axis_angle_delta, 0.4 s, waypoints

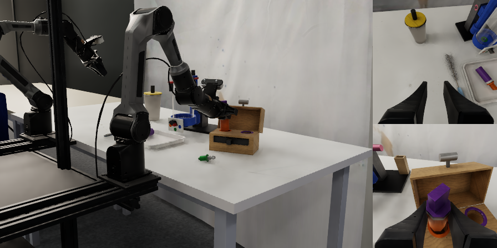R 426 -227 117, 90 19 -39, 21 -98 0, 28. L 246 276 242, 66 -4 -75, -9 -100 -2, 25. Camera -523 -1103 349, 65 73 -20, 75 -66 0

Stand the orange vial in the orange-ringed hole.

right position: 0.1 -0.3 -1.1; rotation: -0.55 -0.75 -0.37 0.6; gripper: 0.0
left position: -0.1 0.2 0.6; rotation: 0.13 -0.93 0.33 0.9; gripper: 2.6
